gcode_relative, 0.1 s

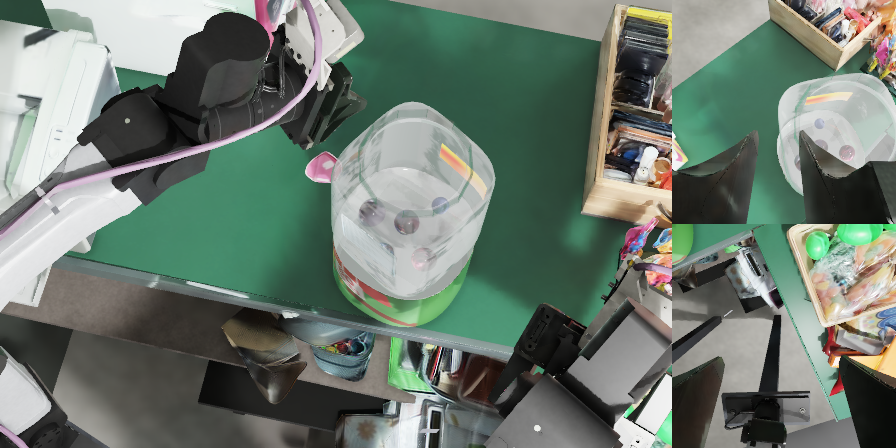R 273 -275 329, 51 -1 -86, -2 -100 1, 87. L 434 65 368, 85 -39 -36, -42 -91 1, 30. Camera -52 -225 1336, 34 21 -92, 53 -85 0

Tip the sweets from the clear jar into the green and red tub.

T2 G91 G1 X2.2 Y-2.7 Z-1.2 A-0.2 B-0.5 C-0.2 S30.2
